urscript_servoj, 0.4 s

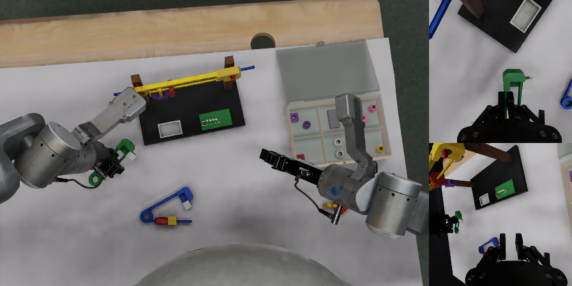R joints 14 70 -63 -126 116 2 -23, 300 -103 135, 45 58 -68, -11 -72 -69, 14. L joints -76 58 113 -111 -83 46 12, 336 185 80, 15 -21 -97, -76 -65 2, 4. Camera 133 11 1190, 19 -2 -98, -8 -100 0
servoj([0.2475, 1.2161, -1.0997, -2.2046, 2.0166, 0.0338, -0.3941]) # right
rq_move(203) # right
servoj([-1.3287, 1.0114, 1.9756, -1.9435, -1.4496, 0.7966, 0.2034]) # left
rq_move(239) # left

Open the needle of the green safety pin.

servoj([0.1934, 1.1690, -1.1432, -2.1070, 1.8892, -0.0030, -0.1816]) # right
rq_move(205) # right
servoj([-1.2338, 0.9387, 1.9010, -1.9893, -1.6602, 0.6832, 0.4676]) # left
rq_move(255) # left
